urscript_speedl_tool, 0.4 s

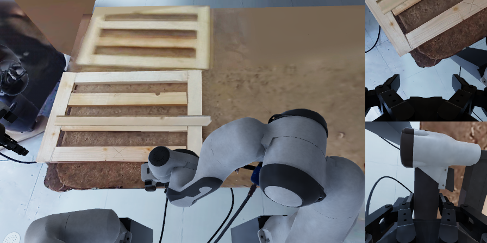R -87 1039 256, 1 100 0, -10 0 100, 38. L -598 752 309, 0 100 0, 87 0 -49, 85. Camera 1069, -2 88 47, 100 2 0

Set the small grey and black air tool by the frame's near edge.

speedl(in_tool([-0.004, -0.003, 0.000, 0.00, 0.00, 0.00]), a=5) # right
rq_move(255) # right
speedl(in_tool([0.000, 0.000, 0.000, 0.00, 0.00, 0.00]), a=5) # left
rq_move(0) # left
